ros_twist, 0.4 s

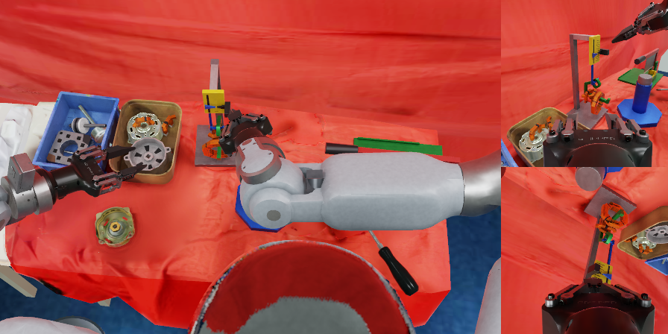R 524 120 244, 77 33 -55, -51 83 -22, 0. L 452 303 161, 61 -69 -37, -75 -66 -1, 45. Camera -33 21 1107, 46 5 -89, 12 -99 0

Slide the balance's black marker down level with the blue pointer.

right_twist: {linear: {x: -0.100, y: -0.044, z: 0.065}, angular: {x: 0.00, y: -0.01, z: 0.01}}
right_gripper: {position: 0.039}
left_twist: {linear: {x: 0.000, y: 0.000, z: 0.000}, angular: {x: 0.00, y: 0.00, z: 0.00}}
left_gripper: {position: 0.046}
